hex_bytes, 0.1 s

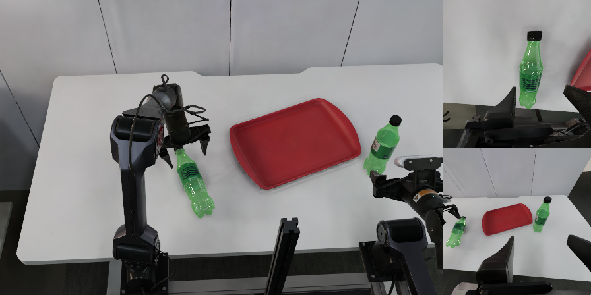R 413 941 613, -12 53 84, 99 4 12, 99. L -94 1108 779, 16 97 -17, 92 -9 37, 94. Camera 1216, 0 81 59, 100 0 0

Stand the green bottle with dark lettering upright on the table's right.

8008008008008008000007FC8007FF800800800122
